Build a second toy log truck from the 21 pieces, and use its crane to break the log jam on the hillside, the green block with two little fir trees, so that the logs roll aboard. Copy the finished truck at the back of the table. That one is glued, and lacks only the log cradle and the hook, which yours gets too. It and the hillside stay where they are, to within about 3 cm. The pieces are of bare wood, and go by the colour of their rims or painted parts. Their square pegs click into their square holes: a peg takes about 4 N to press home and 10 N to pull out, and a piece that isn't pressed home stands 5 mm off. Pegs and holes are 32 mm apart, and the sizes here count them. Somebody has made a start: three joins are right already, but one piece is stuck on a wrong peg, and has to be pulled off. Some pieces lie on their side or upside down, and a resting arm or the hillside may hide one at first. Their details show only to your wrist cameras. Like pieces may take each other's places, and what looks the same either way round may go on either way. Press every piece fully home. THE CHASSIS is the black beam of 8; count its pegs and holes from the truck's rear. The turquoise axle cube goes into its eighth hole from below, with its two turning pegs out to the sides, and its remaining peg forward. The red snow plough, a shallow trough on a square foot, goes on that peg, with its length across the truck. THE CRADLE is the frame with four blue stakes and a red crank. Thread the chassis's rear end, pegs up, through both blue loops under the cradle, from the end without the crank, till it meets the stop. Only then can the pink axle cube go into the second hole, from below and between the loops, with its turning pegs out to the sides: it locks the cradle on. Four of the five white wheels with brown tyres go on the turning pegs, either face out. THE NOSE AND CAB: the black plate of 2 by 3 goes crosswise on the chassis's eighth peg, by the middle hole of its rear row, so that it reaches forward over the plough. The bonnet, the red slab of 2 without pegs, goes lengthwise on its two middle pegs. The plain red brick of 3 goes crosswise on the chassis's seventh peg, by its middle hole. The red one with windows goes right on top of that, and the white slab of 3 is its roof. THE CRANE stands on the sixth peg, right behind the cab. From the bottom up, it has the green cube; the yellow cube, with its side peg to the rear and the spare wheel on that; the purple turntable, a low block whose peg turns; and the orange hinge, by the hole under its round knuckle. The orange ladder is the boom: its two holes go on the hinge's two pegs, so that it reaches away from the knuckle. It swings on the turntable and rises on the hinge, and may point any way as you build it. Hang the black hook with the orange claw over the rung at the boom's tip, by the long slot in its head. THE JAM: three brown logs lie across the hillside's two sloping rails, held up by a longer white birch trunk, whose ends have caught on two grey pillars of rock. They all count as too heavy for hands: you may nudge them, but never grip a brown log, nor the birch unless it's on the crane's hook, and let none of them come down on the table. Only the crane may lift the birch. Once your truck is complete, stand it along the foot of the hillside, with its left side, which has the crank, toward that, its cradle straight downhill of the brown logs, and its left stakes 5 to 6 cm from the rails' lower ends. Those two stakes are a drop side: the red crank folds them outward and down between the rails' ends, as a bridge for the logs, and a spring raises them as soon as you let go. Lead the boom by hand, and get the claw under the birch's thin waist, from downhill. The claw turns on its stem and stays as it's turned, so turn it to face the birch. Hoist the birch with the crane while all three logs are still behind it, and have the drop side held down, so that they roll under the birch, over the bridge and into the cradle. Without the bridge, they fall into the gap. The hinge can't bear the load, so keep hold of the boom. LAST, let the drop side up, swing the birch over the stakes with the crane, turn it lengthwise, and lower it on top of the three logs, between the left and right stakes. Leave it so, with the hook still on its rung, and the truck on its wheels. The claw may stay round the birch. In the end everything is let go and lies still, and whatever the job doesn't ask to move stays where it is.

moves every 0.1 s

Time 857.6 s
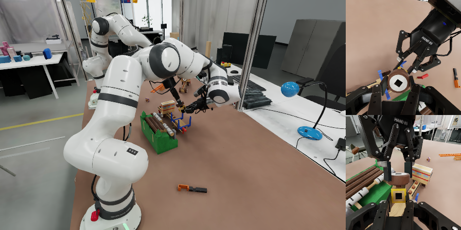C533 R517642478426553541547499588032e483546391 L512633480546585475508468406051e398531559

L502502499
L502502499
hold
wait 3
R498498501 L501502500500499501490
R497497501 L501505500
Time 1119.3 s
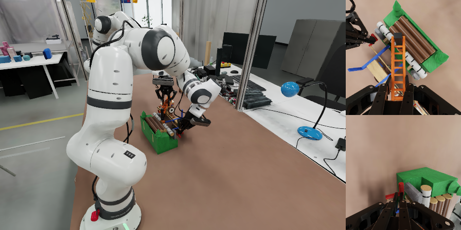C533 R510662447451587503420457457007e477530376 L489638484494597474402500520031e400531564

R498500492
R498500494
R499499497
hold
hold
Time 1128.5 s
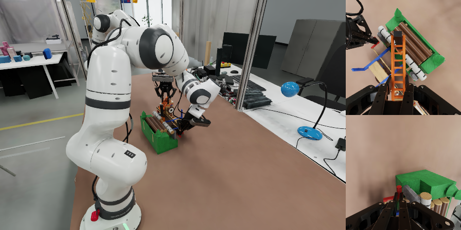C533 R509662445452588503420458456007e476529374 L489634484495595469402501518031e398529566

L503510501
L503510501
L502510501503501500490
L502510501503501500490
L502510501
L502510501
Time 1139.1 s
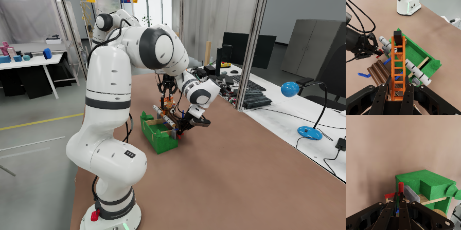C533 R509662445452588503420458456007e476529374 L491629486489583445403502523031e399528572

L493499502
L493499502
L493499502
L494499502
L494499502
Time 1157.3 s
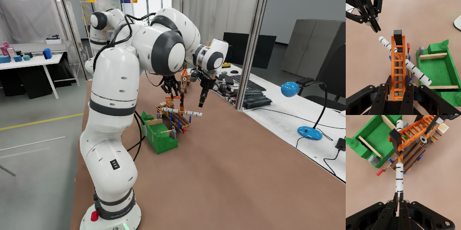C533 R541627464483598504528501596007e484528367 L504627489528581449412501453031e392525569

R499507501500501500540
R498513500500501500540
R496518499500502500540
R494521498500502500536
R494522499500502500526
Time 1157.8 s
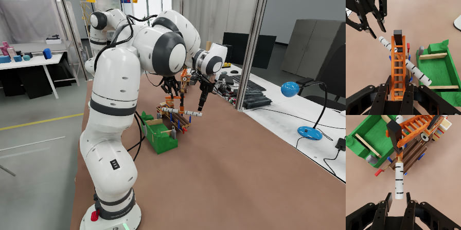C533 R540631464483598505529500596037e484529367 L504627489528581449412501453031e392525569

R494521500500502500517
R494517501500502500508
R495515502
R496512502
R496510502
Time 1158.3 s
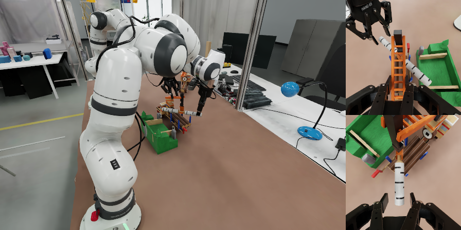C533 R539639464483598505529500596054e485530368 L504627489528581449412501453031e392525569

R497509502
R497509502
R497509502
R497508502
R497505501
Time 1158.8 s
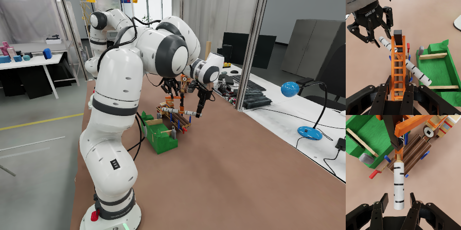C533 R538642464483598505529500596054e486530369 L504627489528581449412501453031e392525569

R498503501
hold
hold
hold
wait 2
R499499501499501500475
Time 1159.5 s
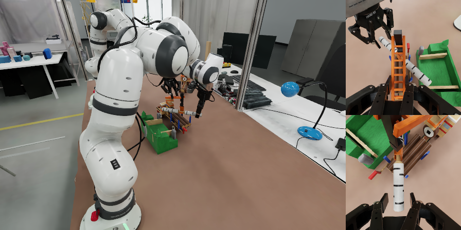C533 R538642464483598505529500596053e486530369 L504627489528581449412501453031e392525569

R500499500499501500475
R501499500500500500477
R501499499500500500487
hold
hold
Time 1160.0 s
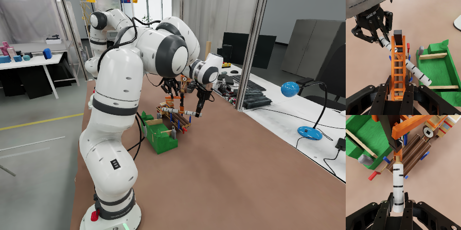C533 R537643464483598505530500595028e485530369 L504627489528581449412501453031e392525569

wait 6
R500499498500502500500
R499499497500504500500
R497499492500510500500
R494499488500515500500
R490498484500518500500
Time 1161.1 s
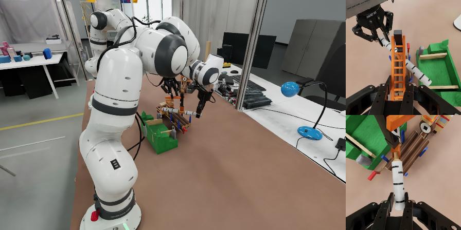C533 R538643463484599506538501592028e485530368 L504627489528581449412501453031e392525569

R487496482500520500500
R484495481501521500500
R483495481501522501500
R482495482501522501500
R482495482501522500500
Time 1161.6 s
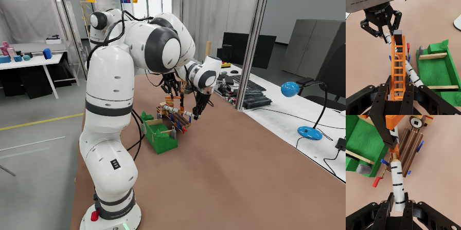C533 R535643458486599509560501580028e480526364 L504627489528581449412501453031e392525569

R481495483501521500500
R480496484501521500500
R484496487501516500500
R485496489501514500500
R486495491501513501500
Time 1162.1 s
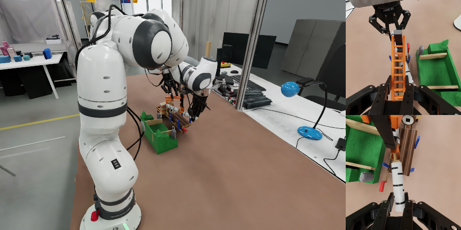C533 R532643453489599512575500566028e475522360 L504627489528581449412501453031e392525569

R486496492501513501500
R488496494501511501500
R488496494501511500500
R487496494501511500500
R488496495501509500500
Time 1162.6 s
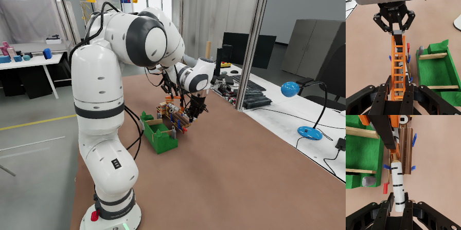C533 R529643451491599513583500556028e472521358 L504627489528581449412501453031e392525569

R489496496501507501500
R490496496501506501500
R492496498501505501500
R493496499501504501500
R494496500501503500500
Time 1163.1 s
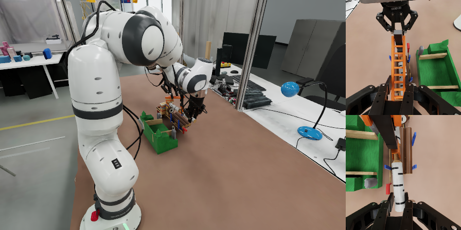C533 R528643450491599513586501551028e470520357 L504627489528581449412501453031e392525569

R494496500
R494496500
R495496500
R495496500
R495496500
R495497500
R495497500
R495497499
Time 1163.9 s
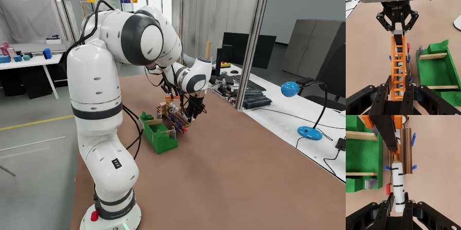C533 R527643450492599514586500551028e470520357 L504627489528581449412501453031e392525569

R496497499
R496497500
R497498500
R497498500
R497498500
R496498501
R496498501
R497498500
R497498500
R498498500
R498499500
R498499500
R498499500
R497499500
R497499501
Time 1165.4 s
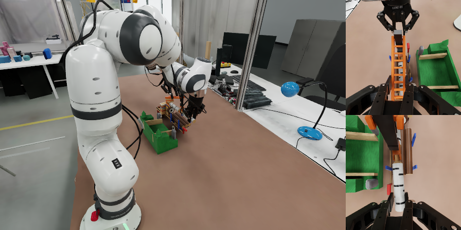C533 R527643450492599514587500550028e469520357 L504627489528581449412501453031e392525569

R498499500
R498499500
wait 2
R499499500501500501526
R499499500501500501526
R499499500500500500524
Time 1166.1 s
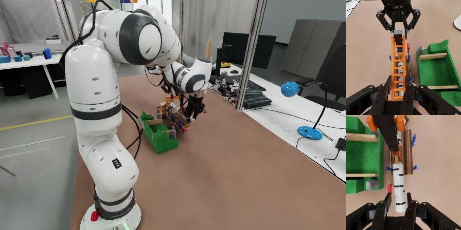C533 R526642450491599515587500549044e469520357 L504627489528581449412501453031e392525569

R500499500500499500514
R500500500500499500505
hold
hold
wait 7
R500496499
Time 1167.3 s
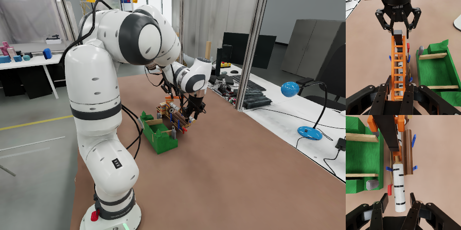C533 R526642450491598515587500550054e469520356 L504627489528581449412501453031e392525569

R501492499
R501484497
R501476496
R501469495
R501465494
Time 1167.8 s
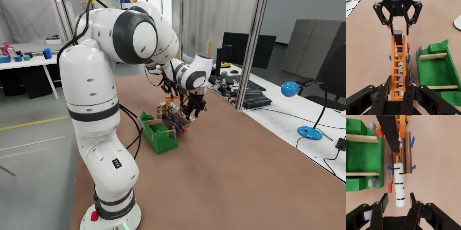C533 R527637449492599515587499550054e466519354 L504627489528581449412501453031e392525569

R502466495
R502469496
R502479498
R501488500
R501494500
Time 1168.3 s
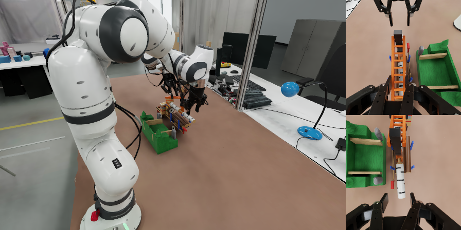C533 R527629448493599516587498550054e463517351 L504627489528581449412501453031e392525569

R501497501
R501498501
R502498501
R502498501
R502498501
R501498501
R501498501
R502498502
R502498502
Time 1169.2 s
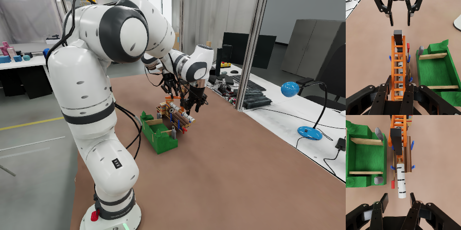C533 R527628448492599515587499550054e463517351 L504627489528581449412501453031e392525569

R502498502
R502498502 L501501499502500501490
R502498502 L502503498503500502490
R503499502 L502506497507500504490
R503500502 L503509496510499505490
R502502502 L504512495512498506490
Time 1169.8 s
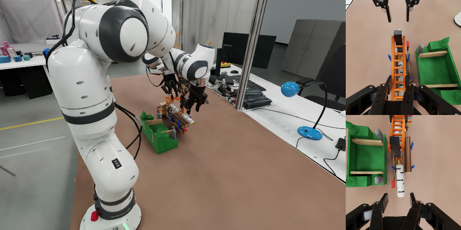C533 R527627448492599515587500550054e463517350 L505629488525585453411501454031e394526568

R501503502 L505512495513498506490
R500503502 L505513495513498507490
R500503502 L505512496512497506490
R500503502 L504510497510497505490
R501503502 L503508498508497503490
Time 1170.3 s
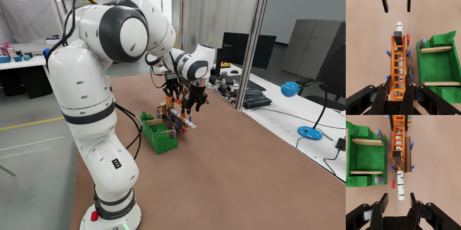C533 R527627447491599515587500550054e463517351 L506633487519591464411500454031e398529565

R501503502 L502506500507498503490
R501502503 L502505500506498502490
R501502502 L502504500505498501490
R500501502 L502505500505498501490
R500502502 L501506500506498502490
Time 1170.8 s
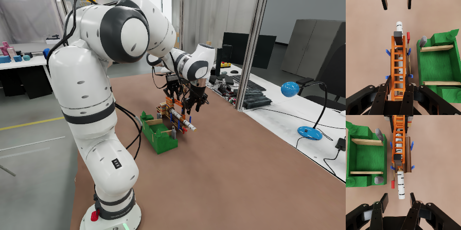C533 R528627448491598515587500550054e463517351 L506634486517593467411500454031e399530564

R500502502 L501507500507498502490
R500502502 L502507500508498502490
R500502502 L502507500507498502490
R500501502 L502506500507498502490
R500501502 L501505500506498501490
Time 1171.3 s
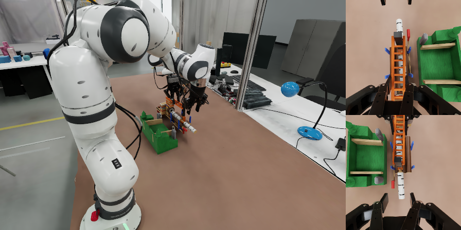C533 R528628448491598515587500550054e463517351 L506635486514595471411499454031e401532562

L501504500505498501490
L501503501504498500490
L501503501504498500490
L500503501504498500490
L500503501504498499490
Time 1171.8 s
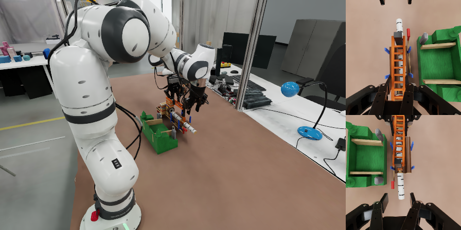C533 R528628448491598515587500550054e464518351 L506636486513595472411499454031e401532562

L500502501504498499490
L500502502504498499490
L501502502503498499490
L501502502503498499490
L501502502503498499490
